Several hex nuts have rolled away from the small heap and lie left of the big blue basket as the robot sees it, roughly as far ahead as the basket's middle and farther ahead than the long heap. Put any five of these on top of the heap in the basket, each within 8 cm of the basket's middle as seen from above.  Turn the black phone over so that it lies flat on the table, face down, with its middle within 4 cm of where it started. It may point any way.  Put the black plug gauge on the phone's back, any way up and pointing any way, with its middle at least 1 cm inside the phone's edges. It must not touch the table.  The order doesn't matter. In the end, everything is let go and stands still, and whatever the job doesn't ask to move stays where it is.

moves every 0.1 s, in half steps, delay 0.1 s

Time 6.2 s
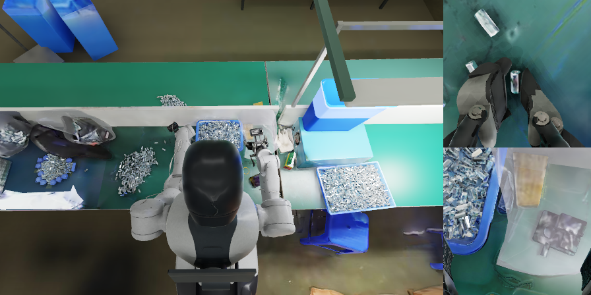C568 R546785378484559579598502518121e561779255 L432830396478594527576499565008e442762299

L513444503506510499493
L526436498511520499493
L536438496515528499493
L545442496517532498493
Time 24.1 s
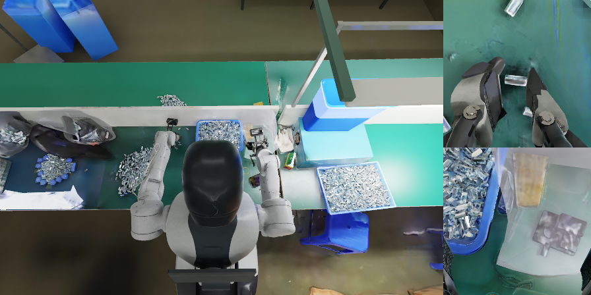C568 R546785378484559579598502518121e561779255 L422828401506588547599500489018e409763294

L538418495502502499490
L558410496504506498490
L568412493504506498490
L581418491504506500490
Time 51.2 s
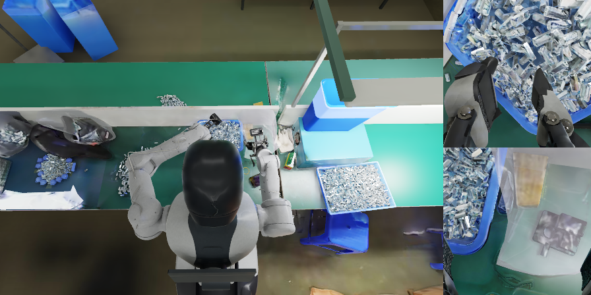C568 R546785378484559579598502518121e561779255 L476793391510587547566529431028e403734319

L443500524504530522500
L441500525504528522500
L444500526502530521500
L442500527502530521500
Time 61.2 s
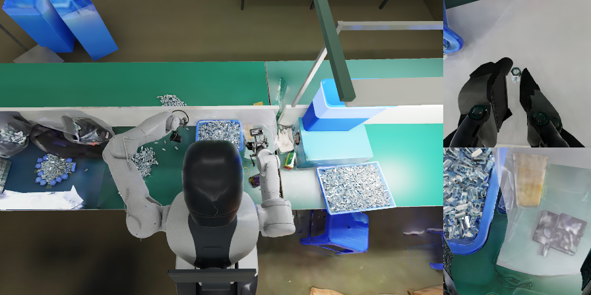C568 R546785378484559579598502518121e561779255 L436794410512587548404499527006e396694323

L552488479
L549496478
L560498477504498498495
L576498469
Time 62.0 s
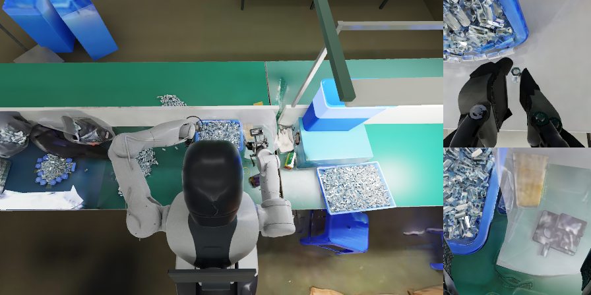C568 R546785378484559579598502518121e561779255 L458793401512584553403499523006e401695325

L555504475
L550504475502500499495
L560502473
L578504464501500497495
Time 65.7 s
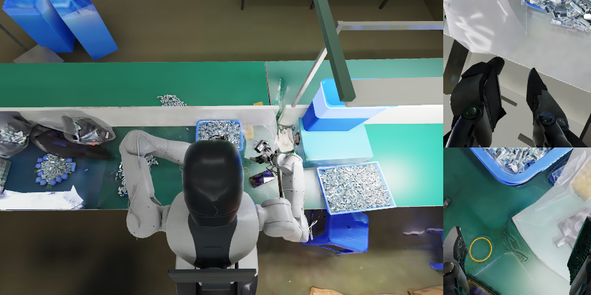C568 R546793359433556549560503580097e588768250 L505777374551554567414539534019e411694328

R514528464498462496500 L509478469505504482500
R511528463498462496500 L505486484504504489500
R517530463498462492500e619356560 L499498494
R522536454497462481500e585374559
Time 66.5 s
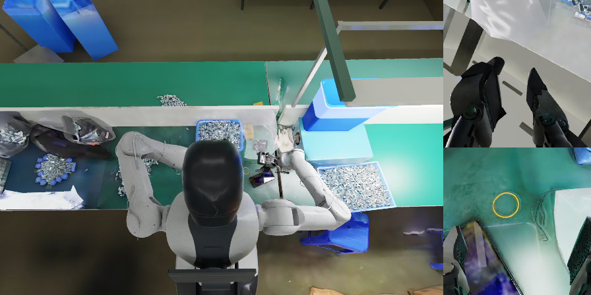C568 R548804343426566510512498599097e617734265 L506773369559545567420547538019e407696327

R511526459503468479500
R512524461503468479500
R508522462502470481500
R506510481503480487500
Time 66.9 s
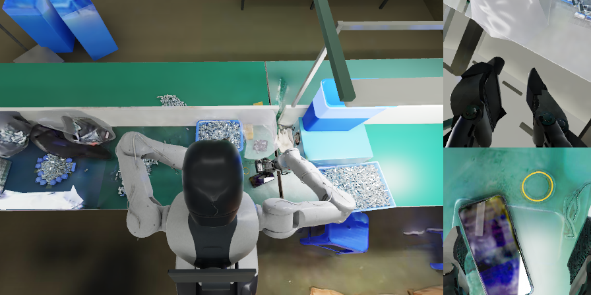C568 R550810333436577494487497599097e619726272 L506773369559545567420547538019e407696327

R502508486502484490500
R505512482501482488500
R502512481502484490500
R500508487503488492500
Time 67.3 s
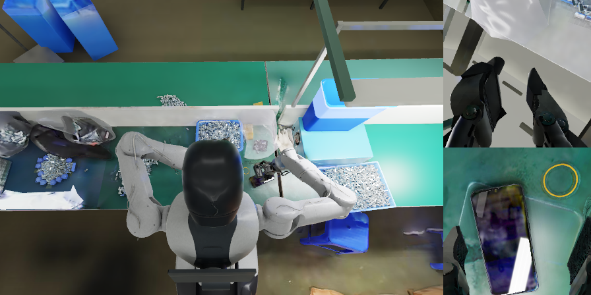C568 R551813329444582487475498597097e619722276 L506773369559545567420547538019e407696327

R499506489500492496500
R500506491500492496500
R500506491500490496500
R499506489500490496500
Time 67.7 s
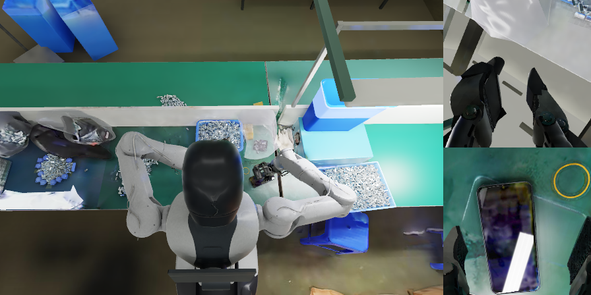C568 R552815327449584484468499595097e619721278 L506773369559545567420547538019e407696327

R499506489500492496500
R500506491500492496500
R499504494
hold
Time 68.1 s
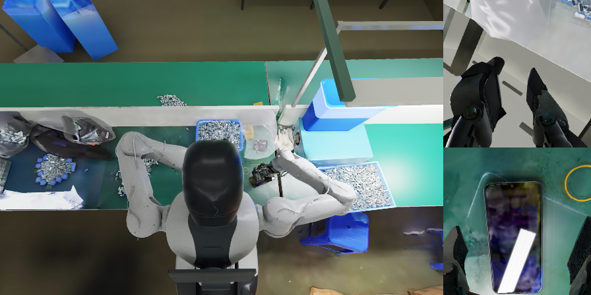C568 R552817325452586481463500593097e618720279 L506773369559545567420547538019e407696327

hold
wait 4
R511520499505498491500
R520540499508498485500
R512528496505498491500
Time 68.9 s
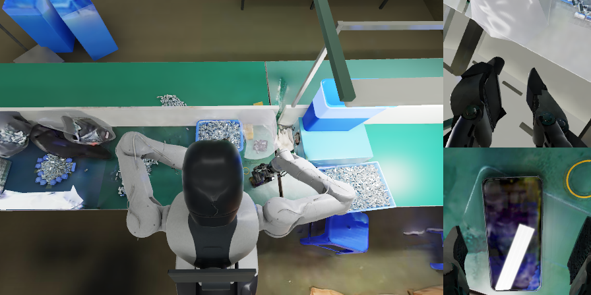C568 R554819325457589483462499593097e618720280 L506773369559545567420547538019e407696327

R509524496502498490500
R513528500504498489500
R510528497503498492500
R510522497503500492500
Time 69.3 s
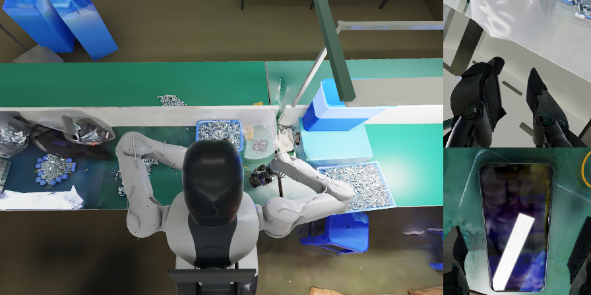C568 R556825325463592485461499592097e618722281 L506773369559545567420547538019e407696327

R504518498e496494515
R499516498e495492518
R504514503
R503514505
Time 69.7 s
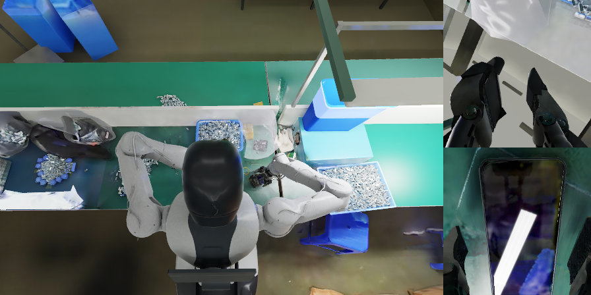C568 R557829324466593486461500592097e617721283 L506773369559545567420547538019e407696327

R501510502
R502510499
R502512499
R502510499
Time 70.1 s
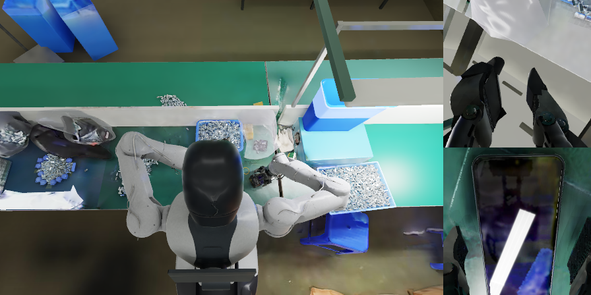C568 R557830325466593486461499592097e617722284 L506773369559545567420547538019e407696327

R500504500e498496510
R500502500e499494507
hold
hold
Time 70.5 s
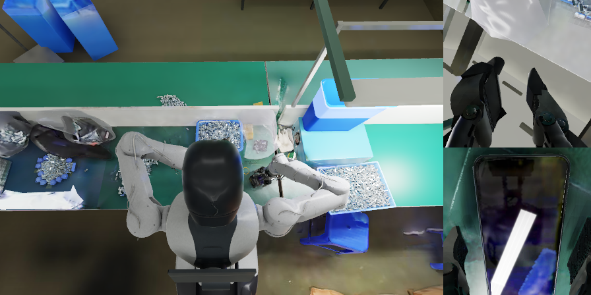C568 R557831324466593486460500592097e616721285 L506773369559545567420547538019e407696327

hold
hold
R501500502500500500460
R503500501500500500460
R502500499500500500460
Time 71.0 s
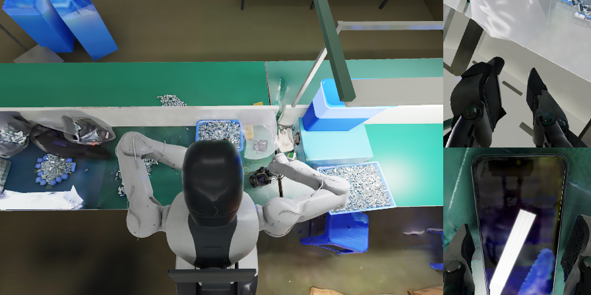C568 R557831325466593486461499592080e616721286 L506773369559545567420547538019e407696327

R501502497498500501460
R501502497498500501460
R502502499500500500460
hold
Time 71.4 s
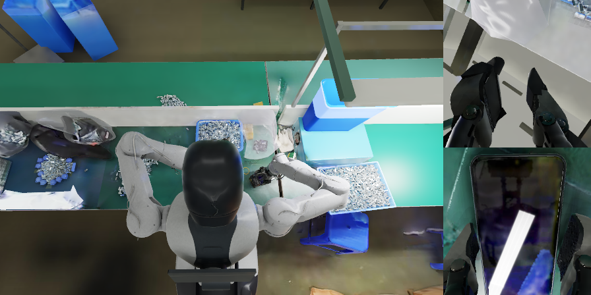C568 R557831325465593486461499592076e616721286 L506773369559545567420547538019e407696327

hold
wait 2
R501478502498500501490 L513502494502500495518
R498454505497500504490 L523504488504502489517
R495434521504498507490 L533508481505506487510
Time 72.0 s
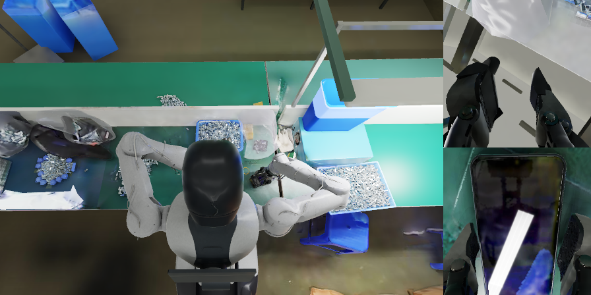C568 R557829324465592484460501592076e617721285 L508773368560543567422548539030e407697328

R495426531510498511490 L533508481505504487500
R499438530509498509490 L526508485504504489500
R503442537515496508490 L530508483505504487500
R500440545525494510490 L532508484505504484500
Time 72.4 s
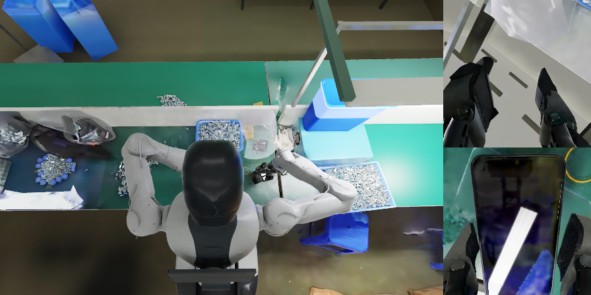C568 R557817329460591488458494591076e619717280 L514773365566534567428554543035e410703329

R501446542525494510490 L530512480503504487500
R503448541522494509490 L529510486504504489500
R502444548522494509490 L530506485505504487500
R502438555525494510490 L530508485506504486500
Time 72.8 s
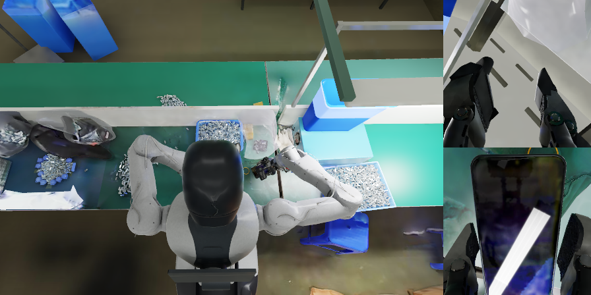C568 R557807337454589500455477586076e620714275 L520774362571525565435560548035e414710329

R502438557527494509490 L536510482506506486500
R503440556528494511490 L540512482505506484500
R500450545522494509490 L533510486505504487500
R505452547524494508490 L535512485505504487500
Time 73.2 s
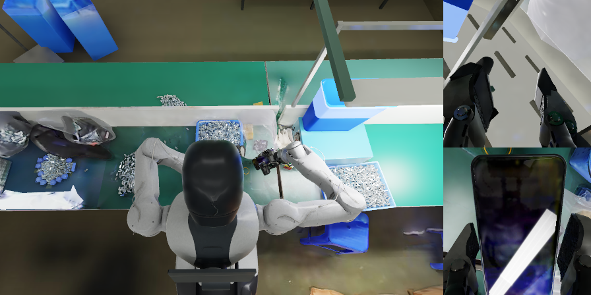C568 R557796347448584513453459578076e621713272 L528776359576514563444564553035e419717329

R502446553530492512490 L541508484506504481500
R504458540523496506490 L530510485505504487500e522540491
R506464535519498506490 L525510488503502492500
R502460539520496508490 L525504492502502490500
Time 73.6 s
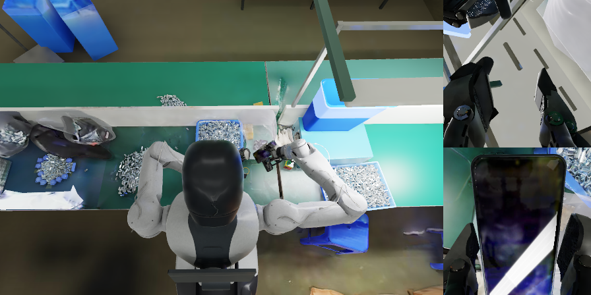C568 R557788355442578524452443567076e621712270 L534777356579504562453567557035e424725328

R505462538519496506490 L525502492504504489500
R502468530516496505490 L518504496503502492500
R501478520509498505490 L512504496
R502480517508498503490 L511502495503500496500
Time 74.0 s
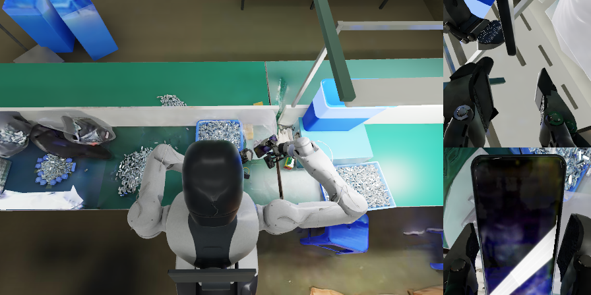C568 R557782361438572530453434559076e621712270 L538778355580498560458569558035e428729327

R500480518510498502490 L512500496502502495500
R500480518508498503490 L511502495500502496500
R499482516506498504490 L509502496503500496500
R500482518507498501490 L511502495
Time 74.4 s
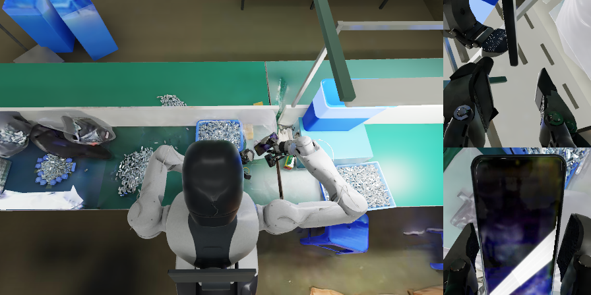C568 R558779363436569533453431555076e621712270 L540778354580495560460570560035e429730326

R499482516507498501490 L511502495501502497500
R499480516508498503490 L510500497
R501486511 L506502499
R501490506 L504500498
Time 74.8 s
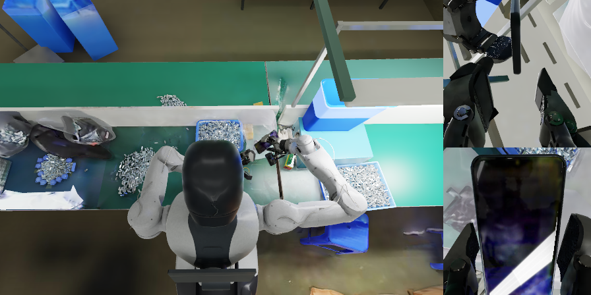C568 R558777365435568534453429552076e621712271 L542778354580493559462570560035e431732326

R498492505
R498492505
R500492504
R500492504
R500492504
R500492504
R500492504
R499494503
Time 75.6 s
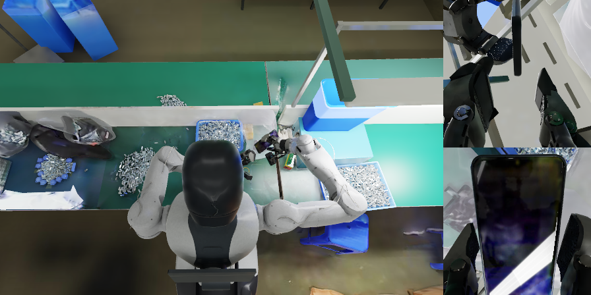C568 R558777366435567535453428552076e621712271 L542778354580493559462570561035e431732326

hold
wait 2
L518500513501500497500
L533498526
L523498520
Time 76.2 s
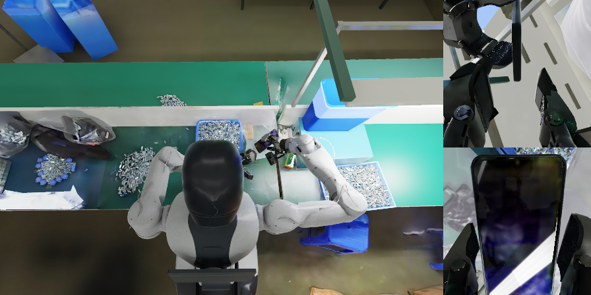C568 R558776366435567535453428551076e621712271 L544778355581492558463570561035e433732325

L520496517
L522498518
L523494520
L519498515
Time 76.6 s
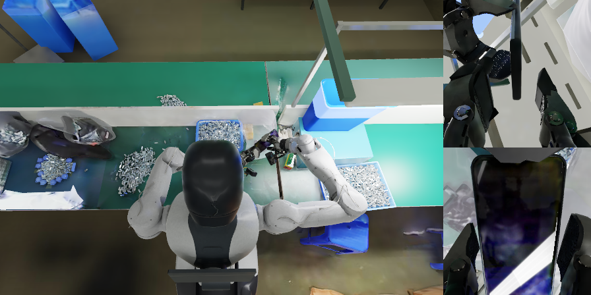C568 R558776366435567535453428551076e621712271 L549778359581492559463570561035e437733325

L515498513
L509498509
L506498508
L509500509
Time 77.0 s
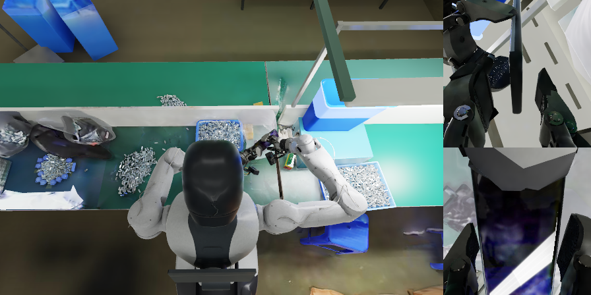C568 R558776366435567535453428551076e621712271 L552777361581492559463570561035e439733324

L512498510
L512498510
L506498508
Le496510496
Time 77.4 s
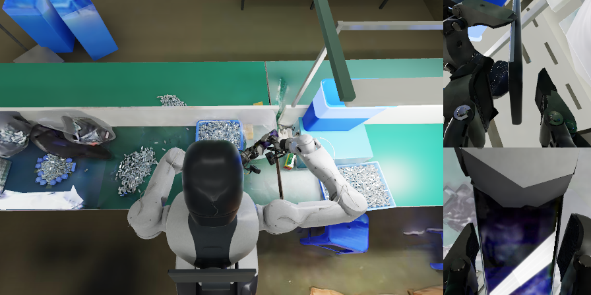C568 R558776366435567535453428551076e621712271 L554777362581492559463570561035e441733324

Le494510496
L496502504
L497502504
L497500504
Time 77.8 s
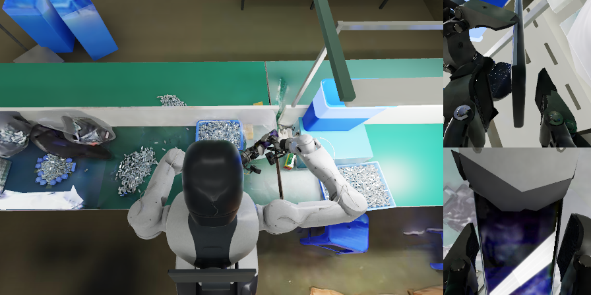C568 R558776366435567535453428551076e621712271 L555777362581492559463570561035e440734324

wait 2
L498500501500498500465
L498500501500498500465
L498500501500500500479
L500500500500500500492
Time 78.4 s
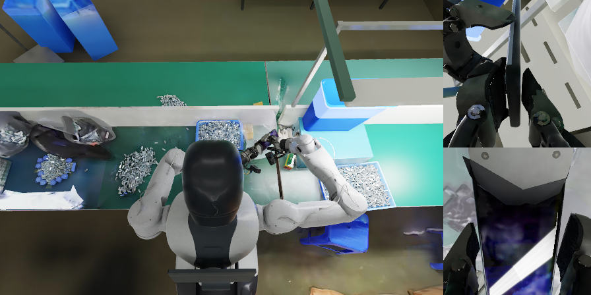C568 R558776366435567535453428551076e621712271 L554777363580492559462570561009e440734323

L500500500500500500492
L500500500500500500492
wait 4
R502498499500500500534
R503494496500500500534
R510484484500500500528
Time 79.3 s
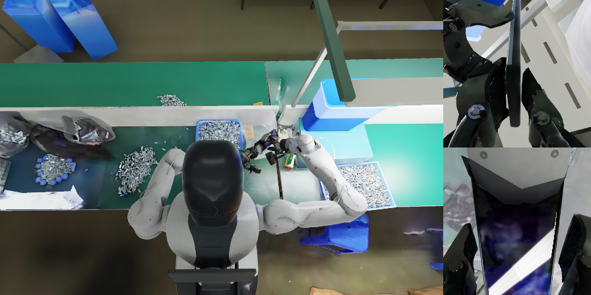C568 R558776366435567535454428551090e621712270 L554777363580492559462570561009e440734323

R516478474498500501509
R513484482
R506496495
R501504497
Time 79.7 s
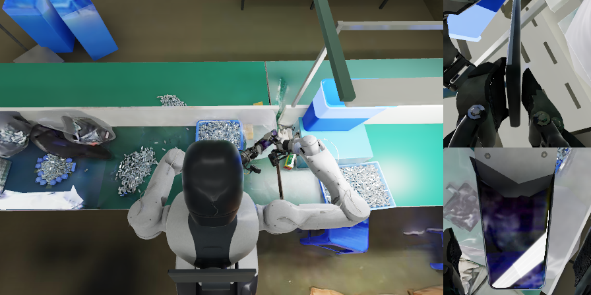C568 R560772363434566535454427551108e622711266 L554777363580492559462570561009e440735323

R501504497
R501504497
R501504497
R501504497
R501504497
hold
L500500500481502485492
L500500500461504470492
L498502501441506458492
L497498504429508446492
